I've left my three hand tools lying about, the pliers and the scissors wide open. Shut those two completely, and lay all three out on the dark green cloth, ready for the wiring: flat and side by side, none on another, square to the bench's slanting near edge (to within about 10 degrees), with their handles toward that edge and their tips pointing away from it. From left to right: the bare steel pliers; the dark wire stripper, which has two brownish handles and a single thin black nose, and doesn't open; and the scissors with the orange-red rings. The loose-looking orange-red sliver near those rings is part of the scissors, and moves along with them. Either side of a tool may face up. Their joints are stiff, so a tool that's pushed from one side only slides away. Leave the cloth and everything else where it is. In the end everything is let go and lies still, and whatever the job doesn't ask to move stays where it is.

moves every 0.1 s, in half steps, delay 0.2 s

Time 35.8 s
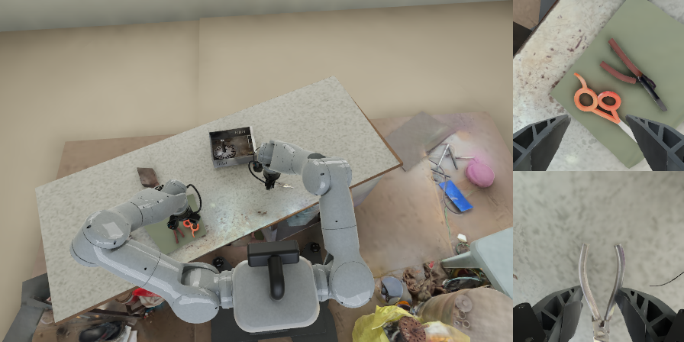C563 R508811385501600502511498599036e546694340 L428804345500600500407500536060e405682295

R414512425496458501490e457508488
R467504468498484500490e485504495
R493502493
hold
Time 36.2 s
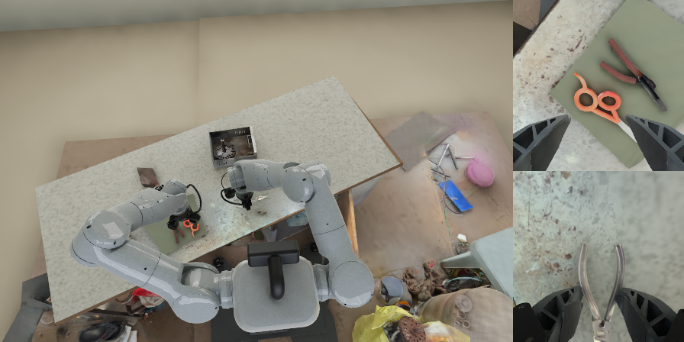C563 R488813369500600500478500597036e535695338 L428804345500600500407500536060e405682295

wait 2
R500506500
R500510500
R500512500
R500512500
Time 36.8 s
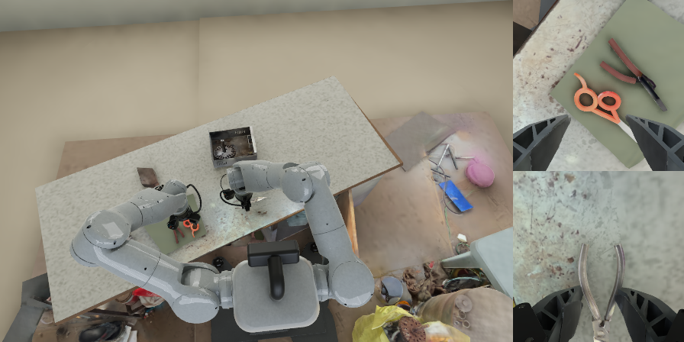C563 R488814369500600500478500598036e535696338 L428804345500600500407500536060e405682295

R500510500e511514508
R500506500e513512508
R496506499
R496506499
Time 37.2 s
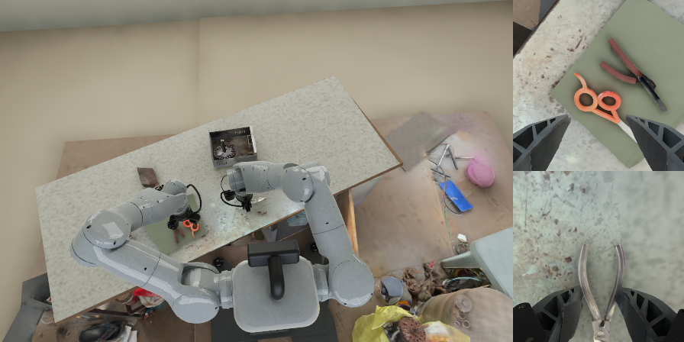C563 R489816369501600500478500598036e536698339 L428804345500600500407500536060e405682295

R498508500
R498508500
R498508500
R498508500
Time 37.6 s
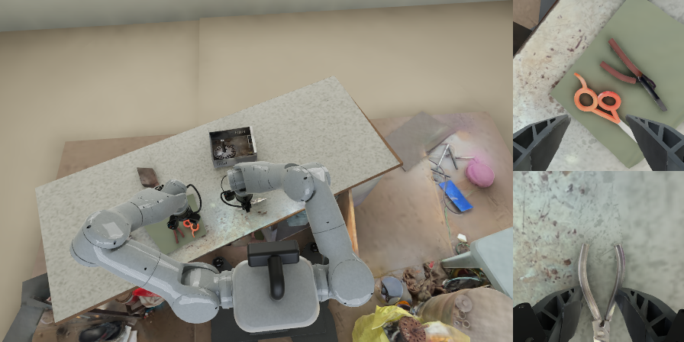C563 R488818369500600500478500598036e536699340 L428804345500600500407500536060e405682295

R500508500
R500506502
R498506502
R498506500
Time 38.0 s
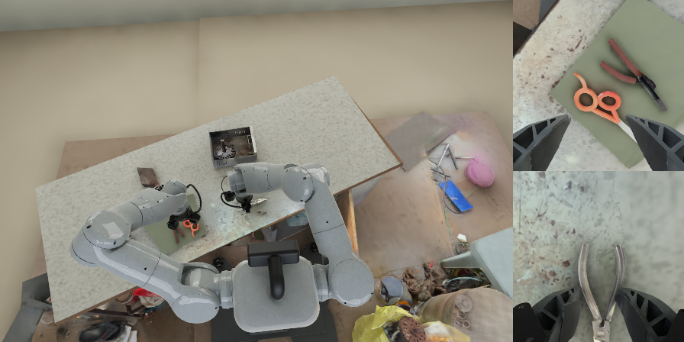C563 R488819369500600500478500598036e536700340 L428804345500600500407500536060e405682295

R498508498
R498506500
hold
hold
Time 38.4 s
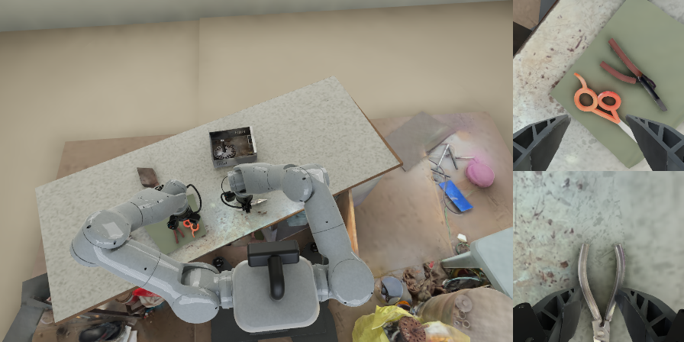C563 R488820369501600500478500598036e536701340 L428804345500600500407500536060e405682295

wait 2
R498500500500500500514
R500500500500500500511
R500500500500500500509
hold
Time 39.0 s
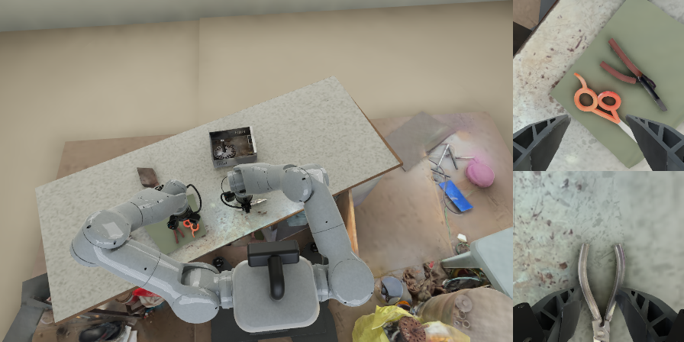C563 R488820369500600500478500598046e536701340 L428804345500600500407500536060e405682295

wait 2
R500484498
R500468500
R530444503500500500533
R560428505500500500533
